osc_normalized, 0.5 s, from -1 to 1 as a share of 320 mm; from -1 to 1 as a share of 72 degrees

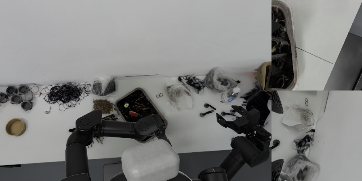R 374 -450 223, 76 30 -58, 36 -93 -1, 92. L 303 -79 58, 0 0 -100, -37 93 0, 24. Camera 78 37 1341, 36 -2 -93, -7 -100 0

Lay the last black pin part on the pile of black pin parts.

[0.000, 0.000, 0.000, 0.000, 0.000, 0.000, -1.00, 0.001, 0.004, 0.045, 0.000, 0.000, 0.000, 0.63]
